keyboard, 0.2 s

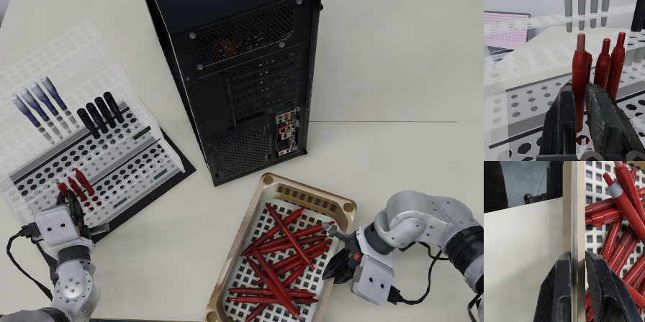R 88 792 189, -58 76 -30, -81 -49 33, 9. L -352 755 325, -30 11 95, 95 5 29, 9. Camera 868, -6 89 45, 100 7 0

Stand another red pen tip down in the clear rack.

R> x9 L> a1 j1 z15
